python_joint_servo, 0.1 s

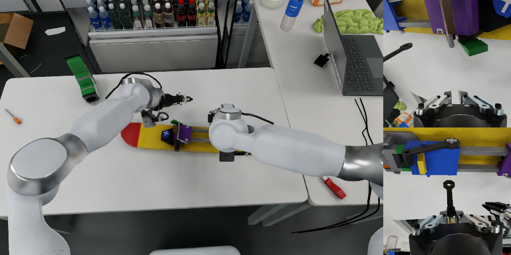R joints 22 60 -70 93 -57 7 -68, 640 -76 125, 71 -5 -70, 5 100 -1, 14. L joints -22 -69 88 -48 44 -27 -10, 736 29 57, 45 -62 -64, 25 78 -58, 14. Camera 168 37 896, 47 -1 -88, -3 -100 0
right.servo_j([0.380, 1.050, -1.223, 1.626, -0.990, 0.117, -1.193])
right.gripper.move(0.014)
left.servo_j([-0.376, -1.201, 1.534, -0.838, 0.762, -0.465, -0.177])
left.gripper.move(0.014)

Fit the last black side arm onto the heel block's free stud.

right.servo_j([0.370, 1.055, -1.216, 1.631, -0.969, 0.092, -1.226])
right.gripper.move(0.000)
left.gripper.move(0.015)
